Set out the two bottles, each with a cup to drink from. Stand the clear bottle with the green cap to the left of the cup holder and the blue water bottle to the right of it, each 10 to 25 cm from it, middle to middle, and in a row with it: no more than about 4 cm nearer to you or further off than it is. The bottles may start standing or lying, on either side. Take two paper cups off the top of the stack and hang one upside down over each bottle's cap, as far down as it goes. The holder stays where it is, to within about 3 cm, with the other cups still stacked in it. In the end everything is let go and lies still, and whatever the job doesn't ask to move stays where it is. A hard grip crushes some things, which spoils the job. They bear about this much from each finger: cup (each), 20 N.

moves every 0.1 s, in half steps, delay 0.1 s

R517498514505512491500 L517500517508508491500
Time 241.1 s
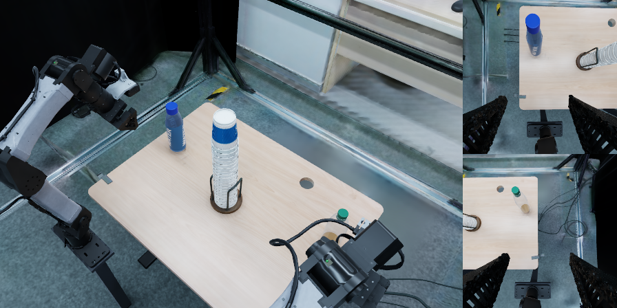C551 R560687320534586538576499435094 L423692436531591527575494434094

R535496526510524481500 L531498534517518480500
R540506545515530474500 L539508546524524472500
R539504553520534468500 L541510552527528467500
R533504558524536464500 L540508550532530463500
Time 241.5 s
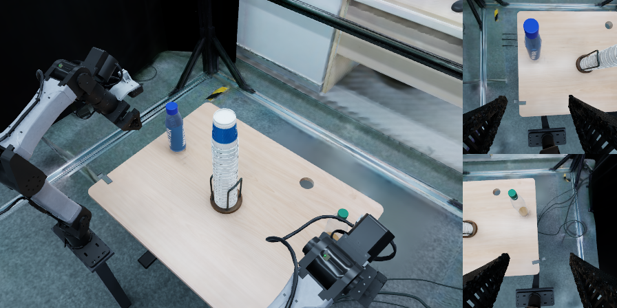C551 R562693326539584536571497430094 L425698441538588528571492430094

R534502563526538460500 L542504551535534460500
R534502563529538460500 L542504551536534459500
R536502564529540460500 L542502551536534459500
R534500563532540460500 L542500551538534458500
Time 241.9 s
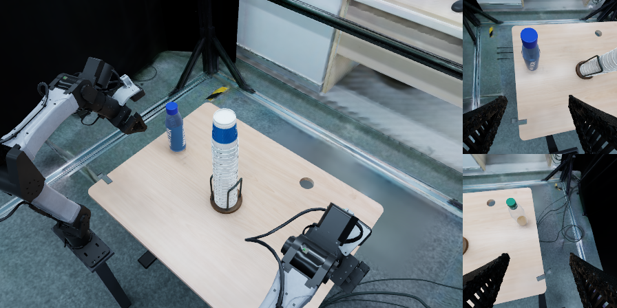C551 R562703338555576535561492422094 L429707449555578531561488421094

R531498562533540459500 L540498550539536459500
R530504561532540460500 L538498549541536458500
R530508561532540463500 L538502549539536459500
R530516561530540464500 L537510547538536461500
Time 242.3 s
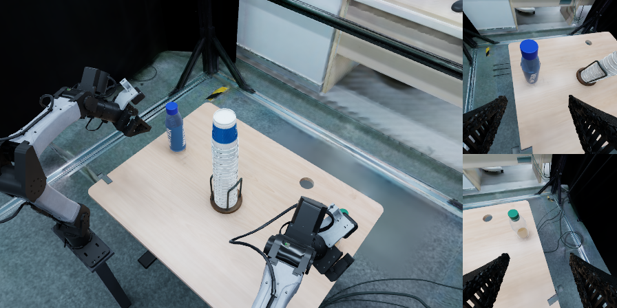C551 R563708346568565534551491415094 L432712456568565533551490415094

R526520559530538464500 L536514546536534462500
R521518556530538464500 L532512541536534462500
R518518553530536464500 L531510540537534464500
R517518551530536464500 L526512538537534464500
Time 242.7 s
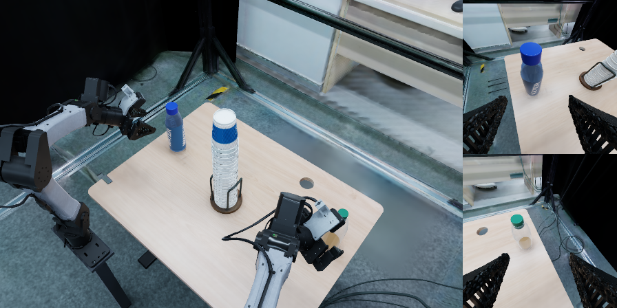C551 R563718357581552529538491408094 L436721464582549530538492408094

R516520547530536464500 L523516533536534465500
R512524545529536466500 L519518526531532466500
R508526540527534467500 L515516521527528470500
R506510523522526474500 L513500510525522477500
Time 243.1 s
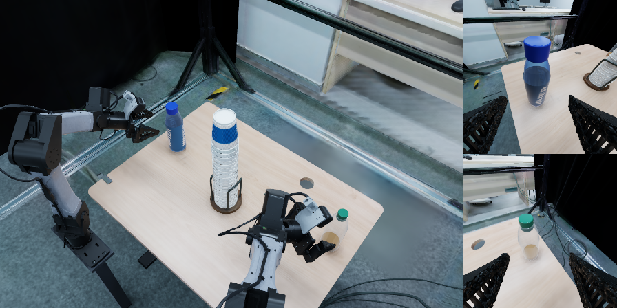C551 R564726365589539522527494404094 L438729469590536525529495404094

R507506518519524476500 L509498505520520480500
R506502513518522477500 L507498502517518483500
R504510515513520481500 L504506502511516485500
R500510516511516483500 L503510500507514486500
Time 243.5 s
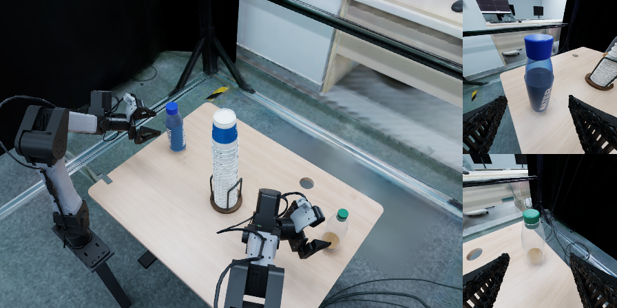C551 R564731368593532518520496402094 L439730471593530523524499403094

R502500514511514483500 L502508496507512489500
R502494514513514484500 L502508496504510492500
R502494514510512487500 L500506494502510493500
R500494513508512488500 L501504492502508493500
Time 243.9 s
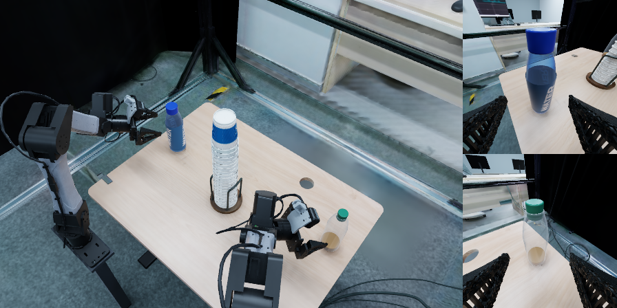C551 R564734369594529516518496402094 L439732472593528521523499403094

R500492513508510488500 L501502492502508493500
R497494513507508489500 L501498492502508493500
R499496511505508491500 L499500490500508494500
R499492508505508491500 L499502490499508493500
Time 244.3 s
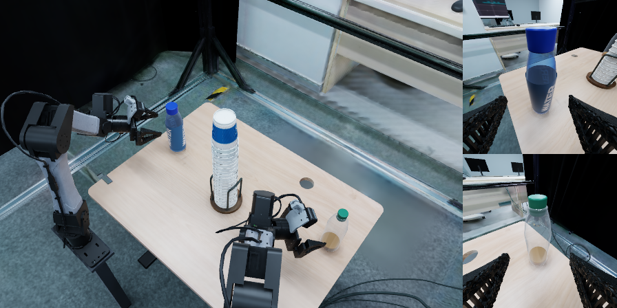C551 R564735371595527515516497401094 L439732472594528521522500402094

R501488507506508492500 L499502490499508493500
R501484504506508492500 L501502492499506496500
R501484504505506493500 L501500492
R501484504505506493500 L500498494
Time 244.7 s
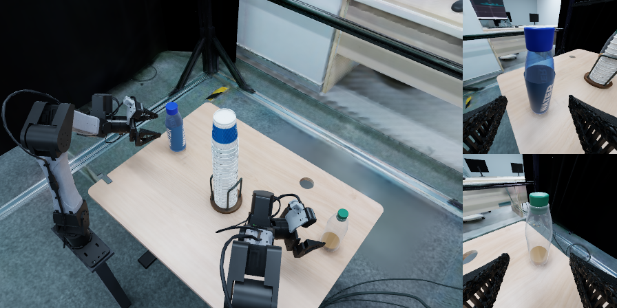C551 R564736371595526515516497401094 L439732471595525519520499402094

R501486504505506493500
R500488503503506495500
R500494500502504496500
hold
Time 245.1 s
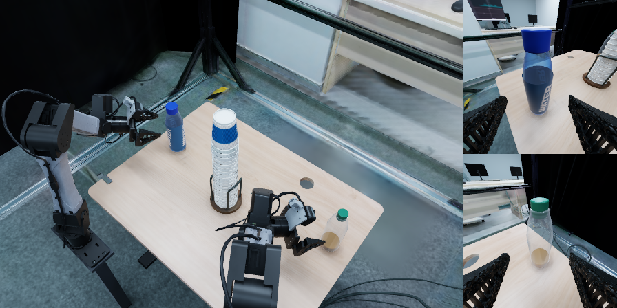C551 R564734372596524513514499401094 L439732471595525518519500402094

hold
hold
hold
hold
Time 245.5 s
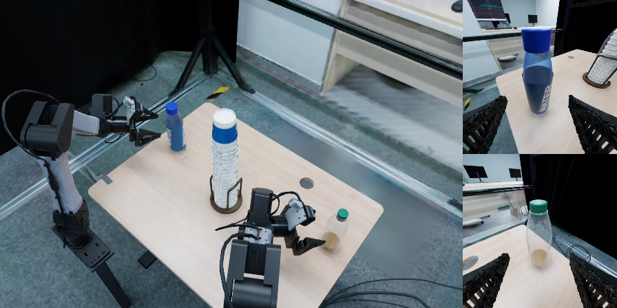C551 R564733372597523512513499401094 L439732471595525518519500402094

R519502513500496500500 L519504513500494500500
R539502525503492500500 L537506526500490500500
R561510522500494500500 L558512529500492500500
R577514517 L571520529498494501500
R570512515 L564516527501494502500
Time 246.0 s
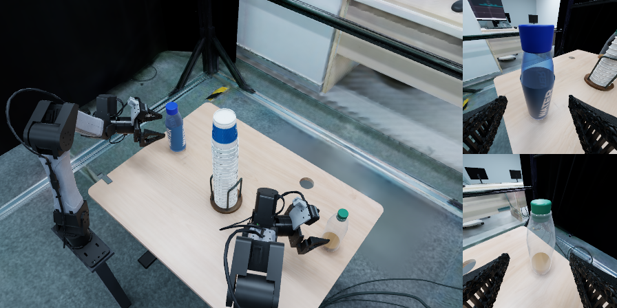C551 R570736373597522511512499401094 L446735471595525517518497402094

R557508518500492503500 L552506534504492502500
R542504519501492502493 L541494536507492499494
R535504517500494503493 L538490536507492499494
R527506514500494503486 L530488532507494499486
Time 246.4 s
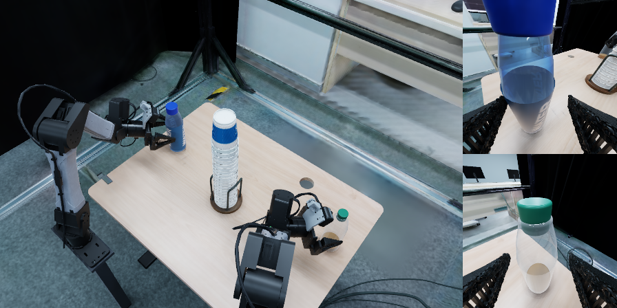C551 R578737373597522510511499401088 L452738471595527515517495402089

R522504513500494503486 L524486532509494498489
R515502511500492503486 L517486533510492499486
R512502511500492503486 L516486526507494499487
R509502511500492503489 L515484524507494499491
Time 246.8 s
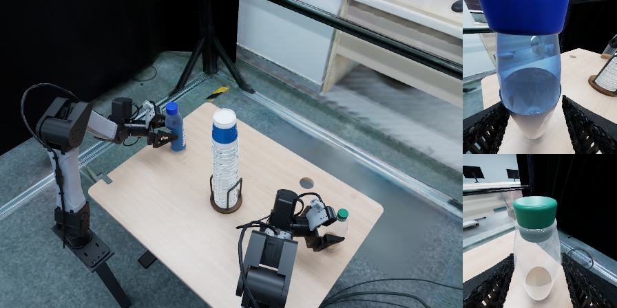C551 R579737374597522510511498401067 L453739473595527517519496402069

R509502508500494503495 L515486518506496498500
R509502508500494503500 L515486518506498498500
R509502508500494503500 L515486518506498498500
R508502506500494503500 L513486515506498498500
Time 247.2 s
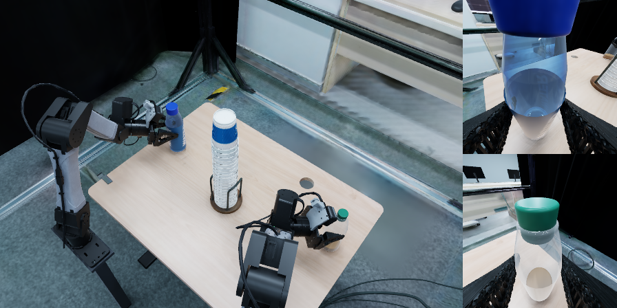C551 R580738374597522511512498401062 L454738474595526518519497402067

R505502506500496503493 L507490512504498499493
R501500504501498502493 L501496510503496500493
R500500503501498502488 L498498507501498502488
R498500504500498500489 L498498504501498502489
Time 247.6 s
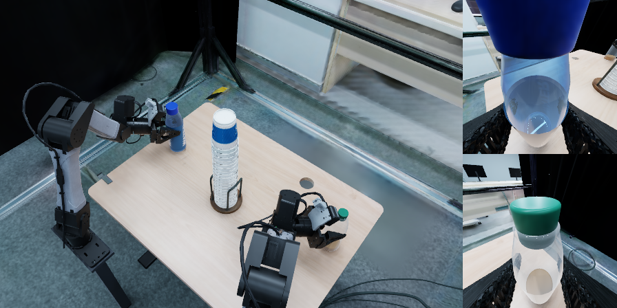C551 R581738374597523513513498401057 L455737474595526518520498402062

R498500504500500500493 L498498504503498500493
R498500504500500500493 L498498504503498500493
R497500503501500502493 L498498504503498500493
L497498505
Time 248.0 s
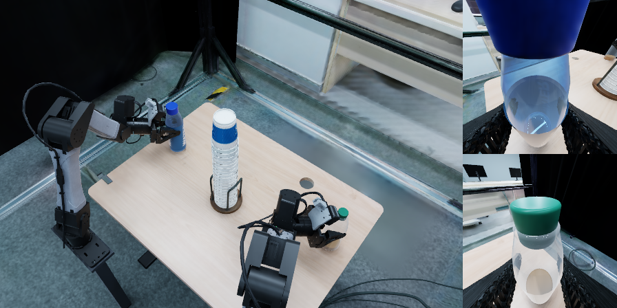C551 R581738375596523513514498401057 L455737475595526518520498402061

R494500500 L495498504
R493498498 L495496504
R494486500494498502490 L496486498497500503490
R494472500490494503490 L496476495491500502490
R480436498494488502490 L494444508496498501490
R465402496500484500490 L491412518502494499490
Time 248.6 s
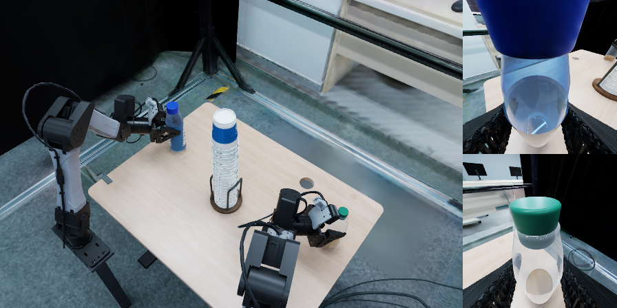C551 R580738375596525514515496401057 L455737475595527518520495402061

R439398496505482496490 L490398522509494498490
R417402497510482494490 L489384525515496493490
R409422498510484494490 L489374525521498490490
R408444496508486494490 L491376521524500488490
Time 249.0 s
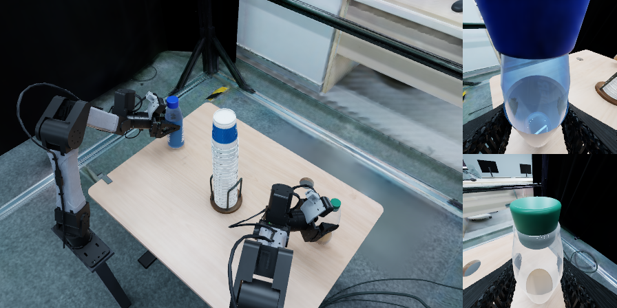C551 R570729378593526526528496404057 L454733479592531523526493404061

R411450491508490494490 L494380515524502488490
R416450487510492494490 L496384511524504488490
R416444484513494494490 L497394505522506489490
R419440482515498493490 L497400500522506489490
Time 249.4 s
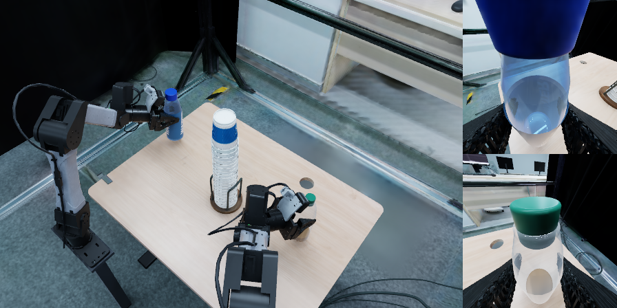C551 R554730382588529538541493409057 L454729483592530525528495404061

R424440478516500491490 L496408495522506489490
R425444476516500491490 L499410493522506489490
R426446474515500493490 L499408493522506489490
R428446474515500493490 L499408493522506489490
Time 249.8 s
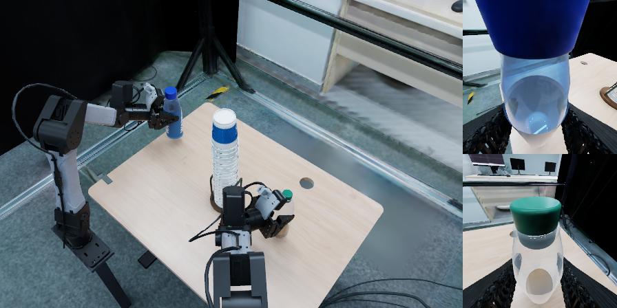C551 R537730385583529547551493414057 L453727483592529526528496404061

R428446477515500493490 L499414493521508490490
R428444477516502491490 L500432494516508491490
R431444477518502493490 L503456495512508493490
R431442483518502493490 L504486492505506496490
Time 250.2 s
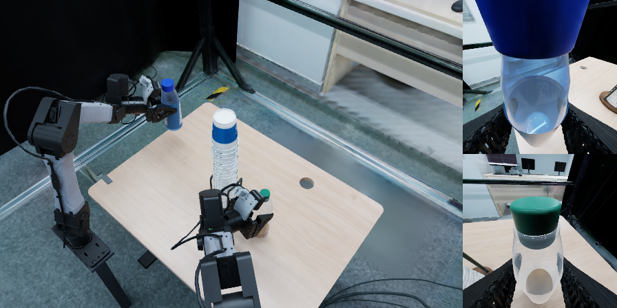C551 R522731385578529555559492420057 L453716483594524526526503404061

R432440487519500495490 L503502495
R433436491519500495490 L502506496
R431438495517500496490 L502506499
R431444498516500494490 L500508500
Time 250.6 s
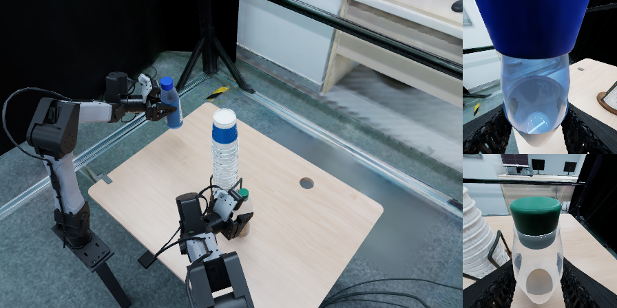C551 R508728387572529563567495426057 L453716483594523525525503403061

R430450501513500494490 L500508500
R431462505512500493490 L500508500
R434466508509500492490 L502510499
R434464511509500492490 L500510500
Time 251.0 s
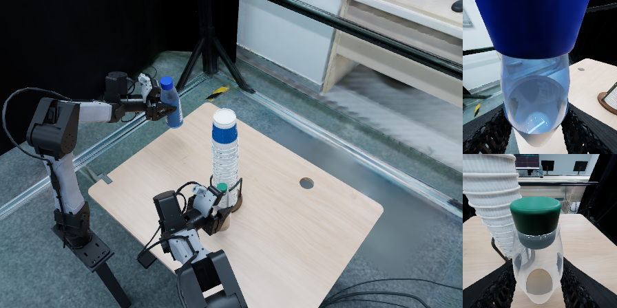C551 R495728390566530569573496432057 L453716483594523525525504403061

R461460504509504492490 L500510500
R463458512512506493490 L500510497
R462460524510504494490 L499510498
R450460537510502494490 L499510498
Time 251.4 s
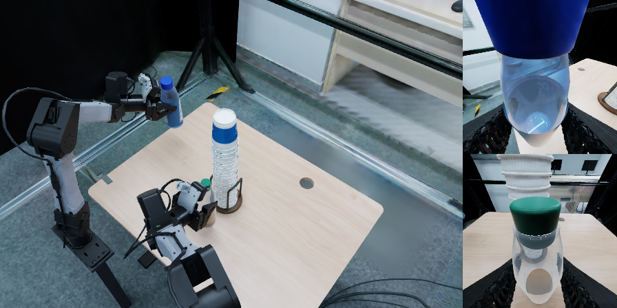C551 R486727395563530572576496435057 L453716483594522525525504403061

R462460524510502494490 L500510500
R466460531509502492490 L500508500
R470460546508500494490 L500506500
R465460564508498494490 L500506500
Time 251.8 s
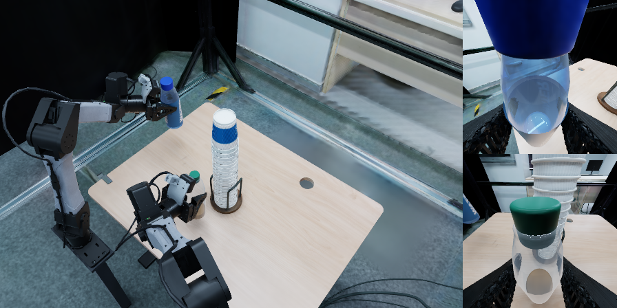C551 R477726402560529575579497438057 L453716483594523525525504403061

R476462543506500495490 L500506500
R486462548506500495490 L500504500
R491462557506502495490
R489462574506500495490
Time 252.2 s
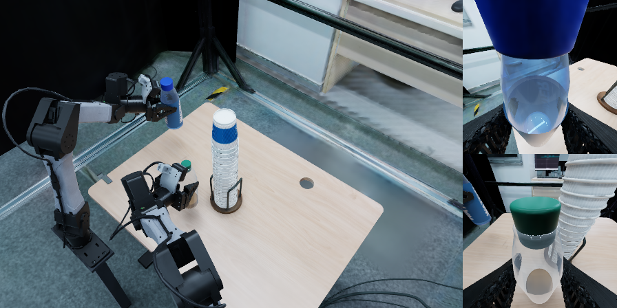C551 R470726414556529578582498442057 L453716483594523525525503403061

R498466582506500495490
R507468583505500493490
R510468580505500493490
R510470580508500494490
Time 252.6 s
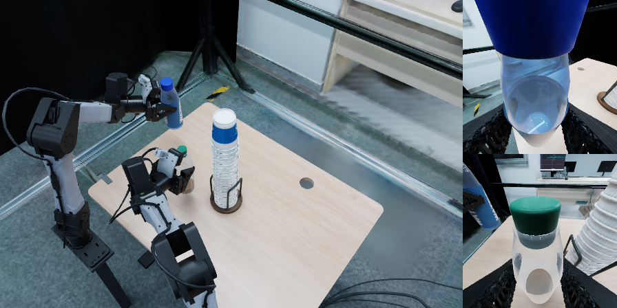C551 R469726427554528579583497444057 L453716483594523525525503403061

R509470573509500495490
R510470565510502497490
R511476551509504498490
R514478538510504499490
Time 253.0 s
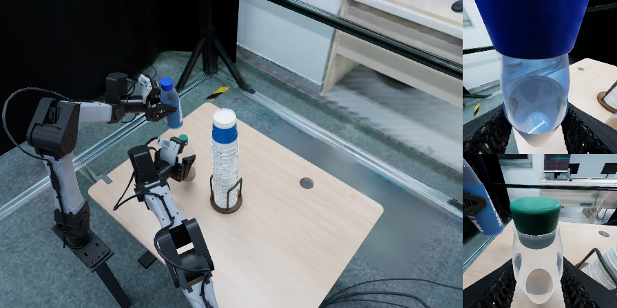C551 R468728438553527581584497446057 L453716483594523525525503403061

R514478530510506499490
R515476524510506499490
R514466517511506501490
R513466510510506499490
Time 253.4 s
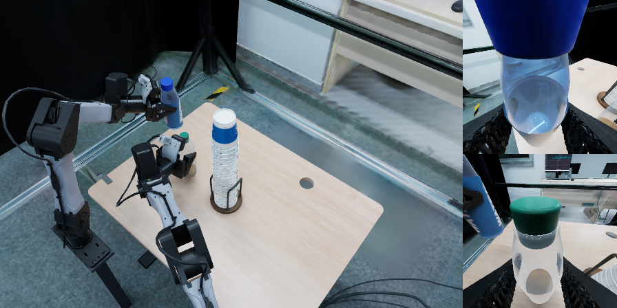C551 R468732442552527581585497447057 L453716483594523525525503403061

R514466507510506499490
R512468508511508501490
R514472507511508501490
R514474507511508501490
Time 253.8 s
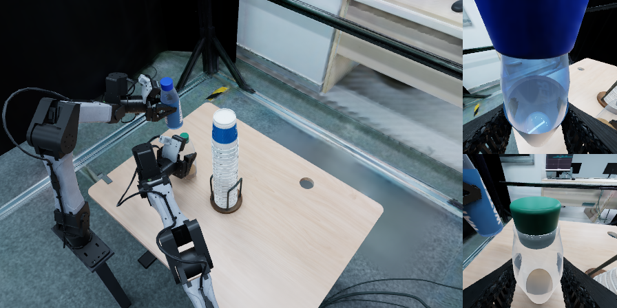C551 R468734443552527581585496447057 L453716483594523525525503403061

R515470503511508501490
R514462504511508501490
R514456504514508501490
R515456503514508501490
